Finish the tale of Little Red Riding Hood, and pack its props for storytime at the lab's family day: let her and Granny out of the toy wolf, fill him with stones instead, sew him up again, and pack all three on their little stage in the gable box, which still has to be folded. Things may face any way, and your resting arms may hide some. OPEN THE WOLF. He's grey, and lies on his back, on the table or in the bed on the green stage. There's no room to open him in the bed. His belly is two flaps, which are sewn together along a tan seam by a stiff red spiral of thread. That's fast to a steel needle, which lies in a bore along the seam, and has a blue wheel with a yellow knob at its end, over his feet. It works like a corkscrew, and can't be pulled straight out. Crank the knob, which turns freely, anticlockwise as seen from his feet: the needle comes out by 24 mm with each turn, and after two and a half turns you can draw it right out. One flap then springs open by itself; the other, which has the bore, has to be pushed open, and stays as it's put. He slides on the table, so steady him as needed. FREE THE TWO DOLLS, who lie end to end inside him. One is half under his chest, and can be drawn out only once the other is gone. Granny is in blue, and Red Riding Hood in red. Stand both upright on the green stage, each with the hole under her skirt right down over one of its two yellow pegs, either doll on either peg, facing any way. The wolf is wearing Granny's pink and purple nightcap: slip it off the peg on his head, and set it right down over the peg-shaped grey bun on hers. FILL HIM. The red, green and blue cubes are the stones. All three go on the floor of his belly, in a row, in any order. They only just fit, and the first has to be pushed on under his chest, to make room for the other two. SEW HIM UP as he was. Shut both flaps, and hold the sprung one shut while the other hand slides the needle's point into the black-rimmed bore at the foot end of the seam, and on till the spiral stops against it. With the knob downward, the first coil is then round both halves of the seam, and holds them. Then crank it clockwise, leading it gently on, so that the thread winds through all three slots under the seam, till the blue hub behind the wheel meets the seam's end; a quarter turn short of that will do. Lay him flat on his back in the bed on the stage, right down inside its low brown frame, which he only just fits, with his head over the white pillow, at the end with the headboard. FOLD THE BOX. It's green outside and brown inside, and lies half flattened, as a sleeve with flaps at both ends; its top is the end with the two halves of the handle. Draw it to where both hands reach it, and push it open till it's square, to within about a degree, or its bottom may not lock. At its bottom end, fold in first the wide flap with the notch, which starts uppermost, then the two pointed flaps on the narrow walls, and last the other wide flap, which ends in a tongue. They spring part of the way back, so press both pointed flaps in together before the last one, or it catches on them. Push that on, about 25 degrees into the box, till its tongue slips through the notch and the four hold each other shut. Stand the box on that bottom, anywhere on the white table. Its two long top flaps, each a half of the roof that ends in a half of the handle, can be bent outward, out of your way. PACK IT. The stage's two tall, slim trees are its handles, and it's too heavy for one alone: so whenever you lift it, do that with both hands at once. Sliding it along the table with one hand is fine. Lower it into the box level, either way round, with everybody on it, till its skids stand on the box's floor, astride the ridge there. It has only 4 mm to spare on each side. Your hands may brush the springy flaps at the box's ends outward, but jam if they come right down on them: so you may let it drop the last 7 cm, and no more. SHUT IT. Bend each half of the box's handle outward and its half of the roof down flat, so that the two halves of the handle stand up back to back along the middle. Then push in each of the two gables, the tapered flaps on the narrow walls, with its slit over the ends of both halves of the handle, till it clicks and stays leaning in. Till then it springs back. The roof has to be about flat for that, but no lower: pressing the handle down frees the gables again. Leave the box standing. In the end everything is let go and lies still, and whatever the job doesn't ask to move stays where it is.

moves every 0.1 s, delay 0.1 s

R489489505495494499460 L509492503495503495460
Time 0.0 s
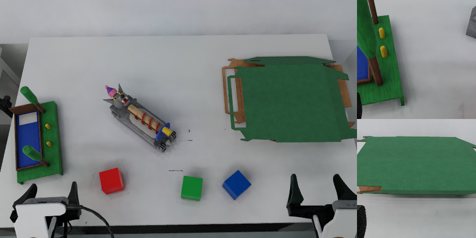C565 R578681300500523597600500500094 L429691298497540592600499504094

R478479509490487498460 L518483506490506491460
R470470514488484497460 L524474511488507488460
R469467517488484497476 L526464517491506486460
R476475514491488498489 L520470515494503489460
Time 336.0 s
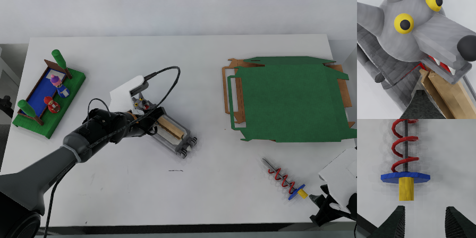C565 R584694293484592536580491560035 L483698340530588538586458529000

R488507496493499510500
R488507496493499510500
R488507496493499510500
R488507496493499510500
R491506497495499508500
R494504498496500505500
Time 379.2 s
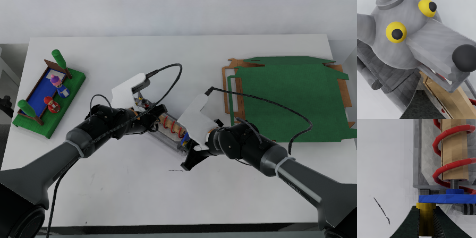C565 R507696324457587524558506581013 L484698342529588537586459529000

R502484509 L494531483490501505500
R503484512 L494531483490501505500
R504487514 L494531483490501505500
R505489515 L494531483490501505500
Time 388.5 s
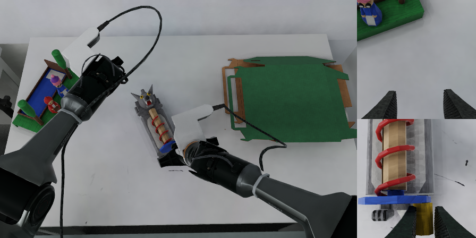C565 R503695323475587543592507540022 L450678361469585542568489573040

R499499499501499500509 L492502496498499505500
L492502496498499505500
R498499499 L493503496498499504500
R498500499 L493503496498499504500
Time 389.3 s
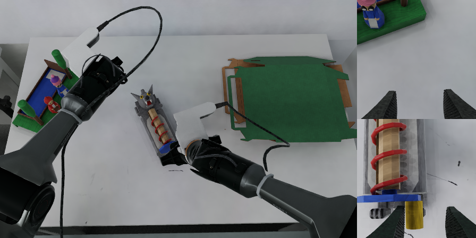C565 R504690322476587544592506538030 L449678361468585542568490573040

R529485491499510506476 L509498491497503503500
R531496492498512506486 L524494486497508503500
R530502493498512506500 L534490482496511502500
R521503494499509505500 L529489485498509501500
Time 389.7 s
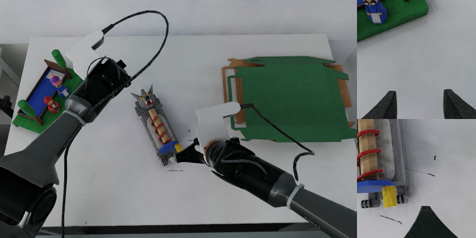C565 R514683320476585547595512527000 L452678358467585540571494570040

R519502496499508505500 L529493485499509501500
R520501497500509506500 L533498484499509500500
R524501497500510506500 L538502481499511500500
R517502497500507505500 L530503484499509501500
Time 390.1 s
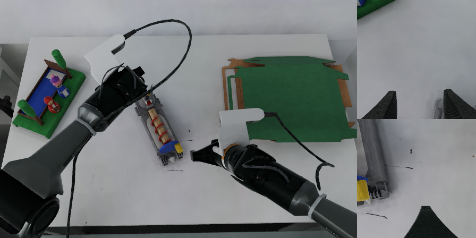C565 R523683319478584549597517515000 L463677354472586543578494562040

R518501498500507505500 L530506484499509501500
R521501498500509506500 L532509484500509500500
R525501498500511507500 L537511483500511500500
R515503498499507506500 L527508488500508500500
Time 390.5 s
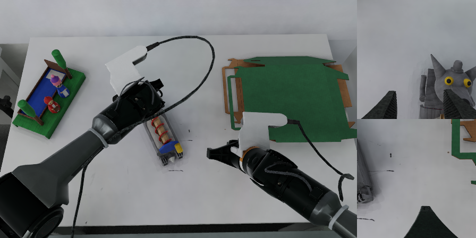C565 R532681318480583552597522503000 L474679348477586545584495553040

R516503498499507506500 L525513489498508501500
R519503498499509507500 L527520489496508503500
R524502498499511508500 L531527487494509504500
R529500497500512509500 L523520490496507502500
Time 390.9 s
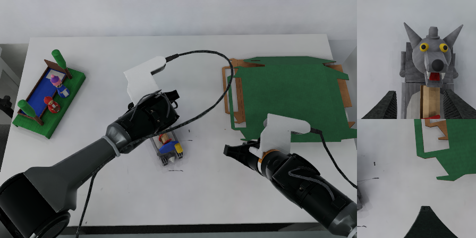C565 R541680317481582554595529490000 L483683345480587545589497545040

R532499497500514510500 L513509495498504501500
R525500497500510508500 L505502498
R525500497499510507500 L502501498
R529500497499512508500
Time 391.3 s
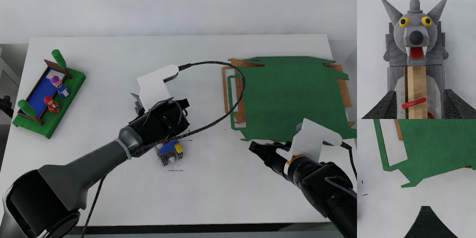C565 R552677316482579559589539475000 L487687343481588544591498542040

R526502497498510507500
R527503496498510507500
R526502497498510507500
R525502497498510507500
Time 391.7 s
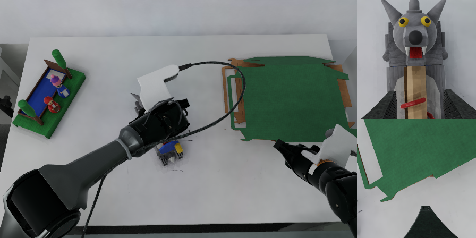C565 R564675314486578561580545462000 L487687343481588544591498541040

R514504499498506506500
R510505500498504505500
R509505501498504505500
R509505502498504505500
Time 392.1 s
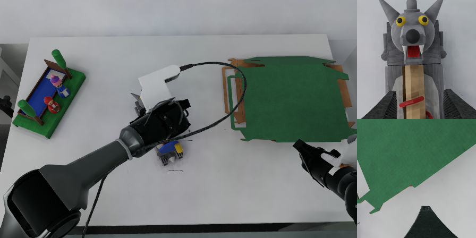C565 R571674312488577563574549454000 L488687343482588544591499541040

R507505502499504505500
R505504503499503505500
R503504504499502504500
R502505504499502504500
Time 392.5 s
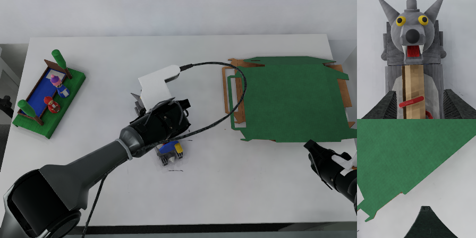C565 R576673311490577563570550449000 L488687343482588544591499541040

R503504504499502505500
R503504504499502505500
R499505505499500505500
R496504506499499504500
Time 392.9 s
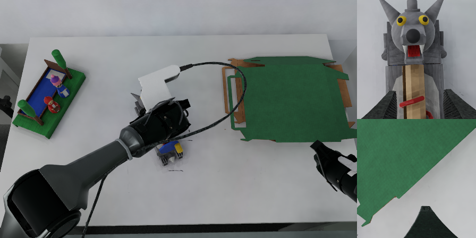C565 R578673310492577563568551447000 L488687343481588544591499541040

R495504507499499504500
R495504507499499504500
R495504507499499504500
R495504507500499504500
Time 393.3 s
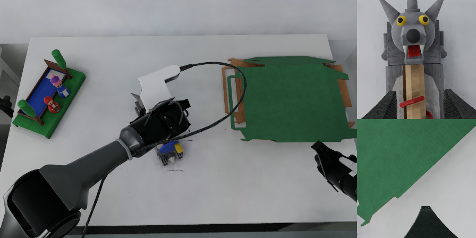C565 R579673310491577563568551447000 L488687343481588544591499541040

R494504507500499504500
R494504507500499504500
R494504507499500504500
R495505507499500504500
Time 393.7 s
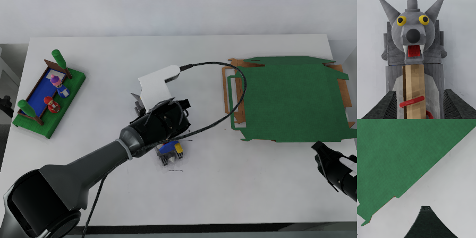C565 R579673310491577563568551447000 L488687343481588544591499541040

R494505508499500504500
R495504507499499503500
R495504507499499503500
R496505507499499503500
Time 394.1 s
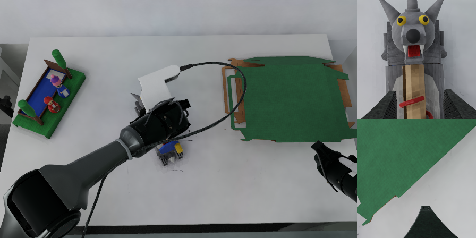C565 R578673310491577563567552447000 L488687343481588544591499541040

R496504507499499503500
R496504507499499503500
R496505507499499503500
R496504508499499503500
R496504508499499503500
R496504507500499503500
R496504507500499503500
R496504508499500503500
R495504508499500504500
R495504508499500504500
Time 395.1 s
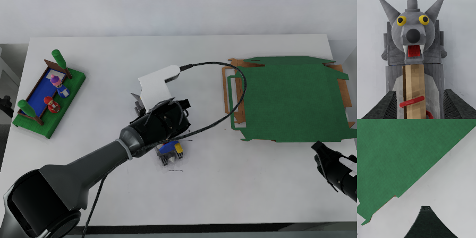C565 R578673310491577563568551447000 L488687343481588544591499541040

R496504508500499503500
R495504508500499503500
R496504508499499503500 L498507502
R496504508499500503500 L496513504500499500500
R495504508500499503500 L495515505
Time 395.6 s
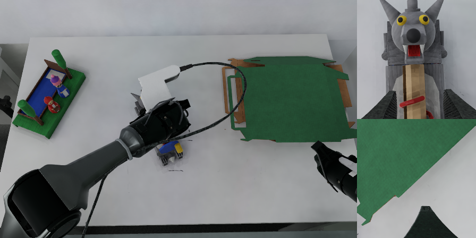C565 R578673310491577563567551447000 L488688343481588544591499541040

R495504508500499503500 L495515506
R496504508500499503500 L494513508
R496504508499500504500 L494511508
R496504508500500504500 L495508506
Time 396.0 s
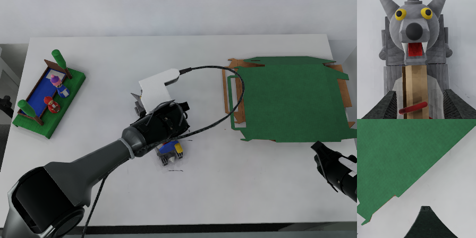C565 R578673310491577563568551447000 L487692343481588543591500541040

R496504508500500504500 L495507506
R495504508499500504500 L495507506
R495504508499499504500 L495508507
R495504508500499504500 L495508506
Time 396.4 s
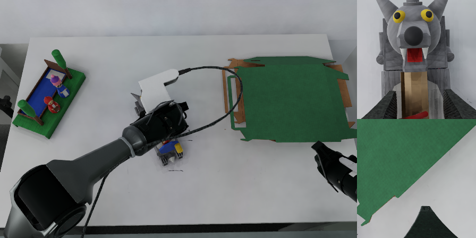C565 R579673310491577563567551447000 L487694345481588543591500541040

R495504508500499503500 L495506505
R495504508500499504500 L496503504
R495504508499500504500 L496502503
R495504508499500504500 L496501502
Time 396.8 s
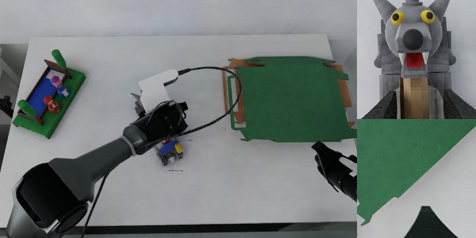C565 R579673310491577563568551447000 L486696345481588543591500541040

R494504508499500504500 L496501502
R495504508500499503500 L496501502
R495504507500499503500 L496501503
R496504508499499503500 L496501503
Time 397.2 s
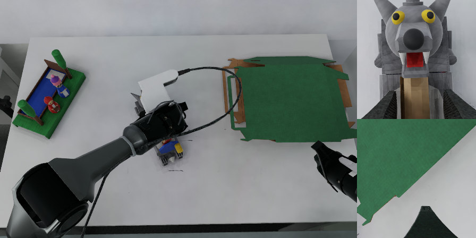C565 R578673310491577563567552447000 L486696345481588543591500541040

R496504508499499503500 L497500502
R496504508500499503500 L498500502
R496504507500499503500 L498500501
R496504507499499503500 L498500501
R495504508499499503500 L498500502
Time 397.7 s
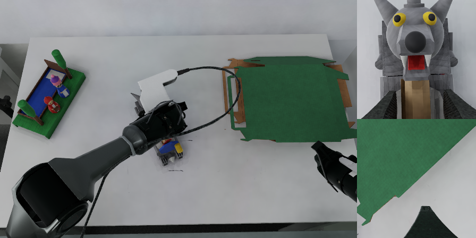C565 R578673310491577563567551447000 L486696346481588543591500541040

R495504508499500504500 L498500501
R495504508499500504500 L498500501
R495504508500500503500 L498500501
R495504507500499503500 L498500501
R496504508499499503500 L498500501
R496504508499499503500 L498500501
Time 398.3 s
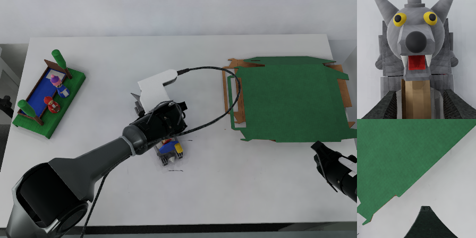C565 R578673310491577563567552447000 L486696346481588543591500541040

R496504508500499503500 L498500501
R496504508500500503500
R496504508500500503500
R496504508499500503500
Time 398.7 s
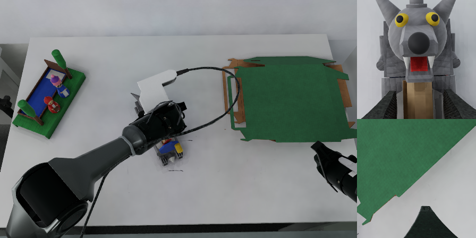C565 R578673310491577563567551447000 L486696346481588544591500541040

R496504508499499503500
R496504508500499503500
R496504508500499503500 L500498501500500500460
R496504508500500503500 L500498501500500500460
R496504508500500504500 L500499500500500500476
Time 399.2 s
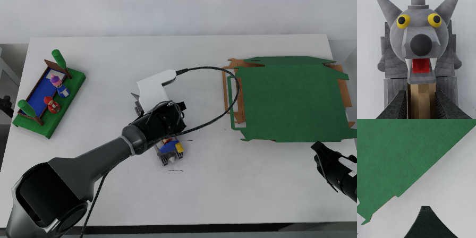C565 R578673310491577563568551447000 L485696346480588543591500542024

R496504508500500504500 L502499500500500499479
R496504508499500504500 L502498500500500499479
R495504508499499503500 L502498500500500499479
R495504508500499504500 L501498500
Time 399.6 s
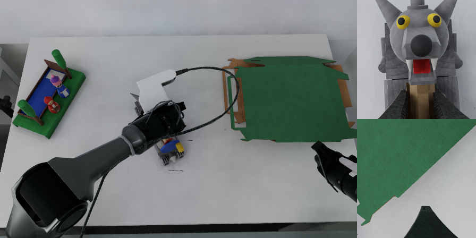C565 R578673310491577563567551447000 L485696346480588543591500541022

R495504508500499504500 L501499500
R495504508500499503500 L502499500
R495504508499500504500 L502498500
R495505508499500504500 L501498500
R495504508499500504500 L501499500
R495504508499499503500 L502499500
R495504508500499503500 L502498500
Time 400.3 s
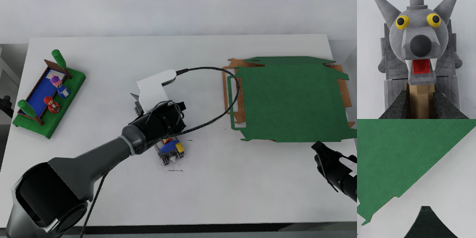C565 R578673310491577563567551447000 L485696346480588543591500541022

R495504508500499503500 L502498500
R495504508499499503500 L502499500
R496504508499500503500 L501499500
R496504508499500503500 L502498500
R496504508500500503500 L502499500
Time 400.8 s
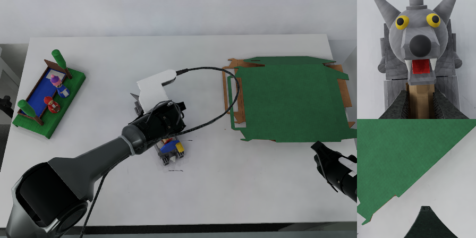C565 R578673310491577563568551447000 L485696346480588543591500541022

R496504508500499503500 L502499500
R496504508500499503500 L502498500
R496504508500499503500 L502498500
R495504508500499504500 L502499500
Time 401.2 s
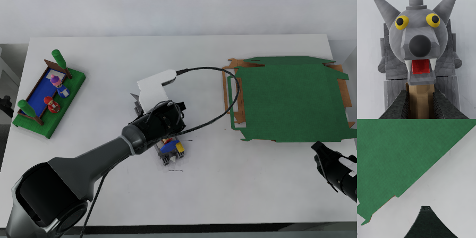C565 R578673310491577563568551447000 L485696346480588543591500541022

R495504508500500504500 L502499500
R495504508499500504500 L502498500
R495504508499500504500 L502498500
R495504508500500504500 L502499500
R495504508500499503500 L502499500
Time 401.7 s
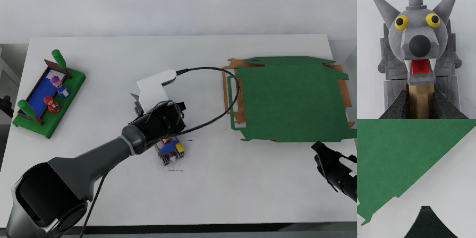C565 R578673310491577563568551447000 L485696346480588543591500541022

R495504508499499503500 L502499500
R495504508499499504500 L502498500
R495504508500500504500 L502498500
R495504508500499503500 L499477505504500499490
R495504508499499504500 L497456509507501500490
R495504508499500504500 L485457501506499500490
R495504508500500503500 L475462493505497499481
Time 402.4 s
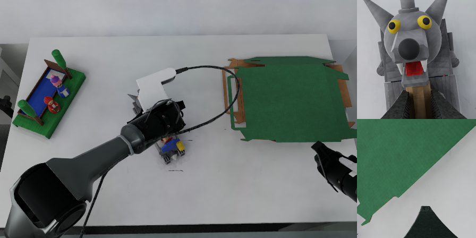C565 R578673310491577563568551447000 L484693346480587544591501541020

R495504508500500504500 L472472490504497500481
R496504508499499503500 L467481486502496501481
R496504508500499503500 L465485484502496501490
R496504508500499503500 L468485486502496501490
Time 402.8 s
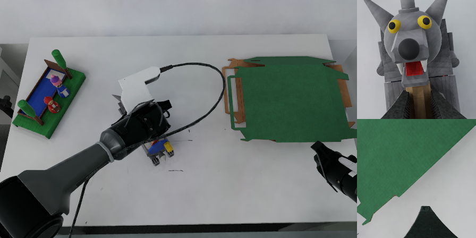C565 R578673310491577563567551447000 L475687341478587544589500545020

R496504508499499503500 L468485486502495500490
R496504508499500503500 L467485485502495501490
R496504508500500504500 L469487486502495501490
R496504508500500504500 L467488485502495501490
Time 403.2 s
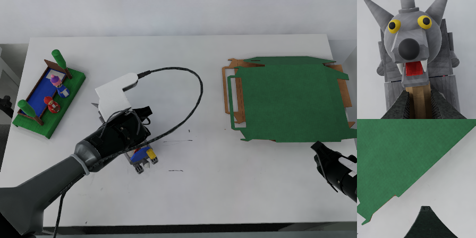C565 R578673310491577563568551447000 L464685335475587542587501550020

R496504508499500503500 L465488484502495501490
R495504508499499504500 L468489486501495501490
R495504508500499504500 L466491487501495502490
R496504508500500503500 L464493488500495502490
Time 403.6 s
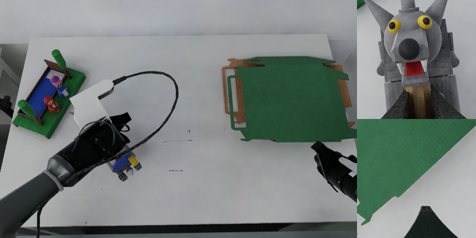C565 R578673310491577563568551447000 L453682329472587541583500556020

R495504508500500504500 L464494488500495502490
R495504508499500504500 L462496490499495502490
R495504508499499503500 L460497491499496502490
R495504508499500504500 L464499494499497502490
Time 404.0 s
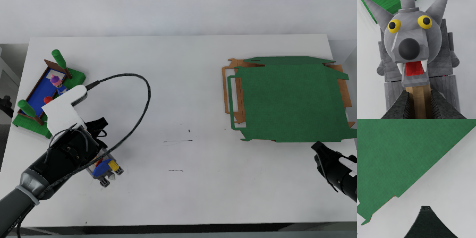C565 R578673310491577563568551447000 L439681324469587539578500562020

R495504508500500504500 L464499495500497501490
R496504508500500503500 L465499497501497500490
R496504508499499503500 L469499499501498500490
R496504508499499504500 L468498502501498500490
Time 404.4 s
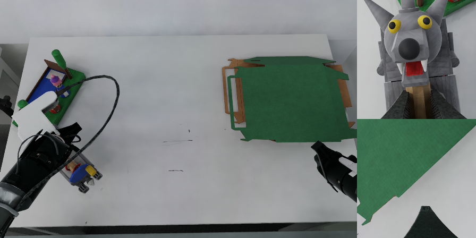C565 R578673310491577563567551447000 L426681320466587536574501568020

R496504508500499503500 L465498505502499500490
R495504508500499503500 L466497508502499500490
R494504508500500504500 L466496516503501500490
R495504508499500504500 L466495524504503500490
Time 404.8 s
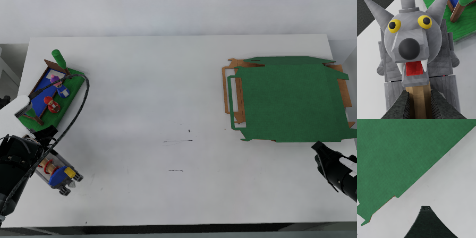C565 R579673310491577563568551447000 L413681317464587533570501572020

R495504508499500504500 L467494529505504500490
R495504508499499504500 L468492537507505500490
R495504508500499503500 L469489543508506500490
R495504508500500503500 L468487547509507501490
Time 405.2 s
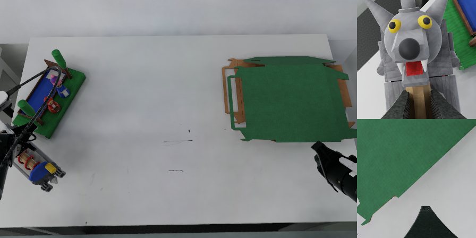C565 R578673310491577563567551447000 L402682321465588533570500572020

R495504508500500504500 L470485551510509502490
R496504508499500504500 L472484554510511502490
R496504508499500503500 L474482555511511503490
R496504508500500503500 L476480555512514503490
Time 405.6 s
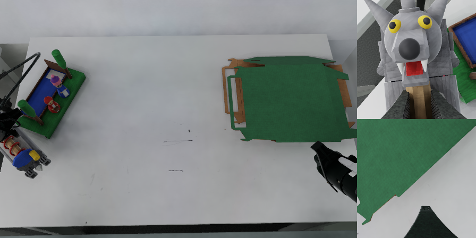C565 R578673310491577563568551447000 L392681331468588537575499566020

R496504508500500503500 L477478555513517504490
R496504508500499503500 L482477550513520504490
R496504508500499503500 L486476545513521504490
R496504508500499503500 L490476541512521504490
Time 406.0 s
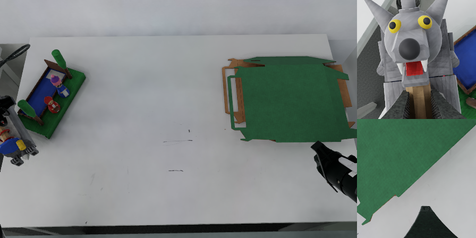C565 R578673310491577563567551447000 L387682341477587543586498551020

R496504508500500504500 L492475538512521504490
R496504508499500504500 L495475537512521503490
R496504508500500504500 L497475536512521502490
R495504508500500504500 L500474536512521501490
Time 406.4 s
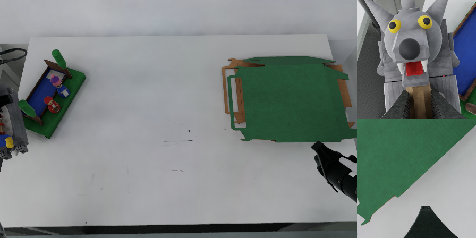C565 R578673310491577563568551447000 L386681347489587549597498526020

R495504508499499504500 L502474535512521501490
R495504508500499504500 L505474534512522501490
R495504508500499504500 L507474533511523500490
R495504508499499504500 L510474534511523500490
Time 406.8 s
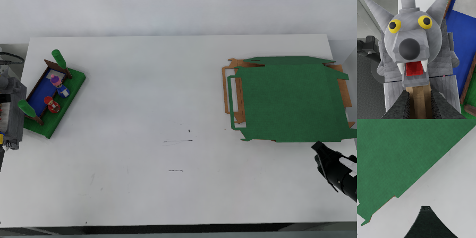C565 R579673310491577563568551447000 L387681352503586550600498498020

R495504508499500504500 L513474535511522499490
R495504508499500504500 L519474542511517498490
R495504508500500504500 L523473545511512498490
R495504508500499503500 L524473544512508497490
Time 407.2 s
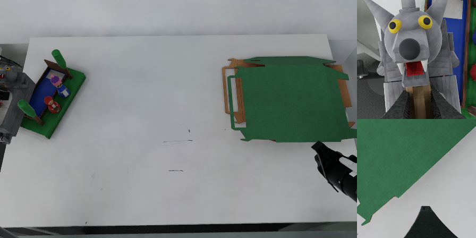C565 R579673310491577563568551447000 L388681359514587548597498474020

R495504508499499503500 L525473540511505497490
R495505508499500504500 L522473535511502496490
R495504508499500504500 L519472532511500496490
R495504508500500503500 L516471529511499496490
